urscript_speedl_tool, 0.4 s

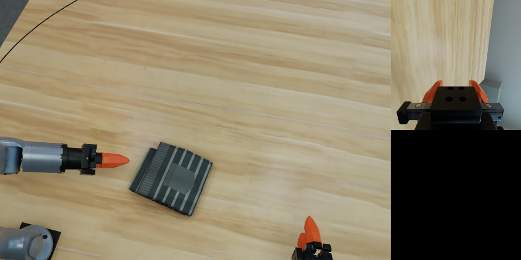R 236 734 80, 13 53 84, 9 -85 53, 45. L -177 760 239, 88 46 9, -47 86 17, 45. Camera 918, 0 92 39, 100 0 0

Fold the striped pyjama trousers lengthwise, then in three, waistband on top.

halt
